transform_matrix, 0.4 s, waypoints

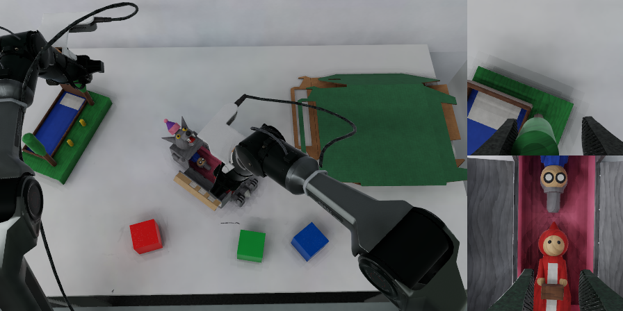R 326 20 65, 21 27 -94, 79 -61 0, 30. L 515 330 137, 42 0 -91, 4 -100 2, 41. Camera 4 -3 850, 42 1 -91, 0 -100 -1
right matrix: 0.574 0.793 0.206 0.326 0.744 -0.610 0.274 0.020 0.343 -0.004 -0.939 0.065; gripper: 0.030
left matrix: 0.905 0.039 0.423 0.515 0.043 -0.999 0.000 0.330 0.422 0.018 -0.906 0.137; gripper: 0.041

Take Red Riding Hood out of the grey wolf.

right matrix: 0.570 0.796 0.206 0.333 0.748 -0.606 0.271 0.028 0.340 0.000 -0.940 0.030; gripper: 0.031
left gripper: 0.042
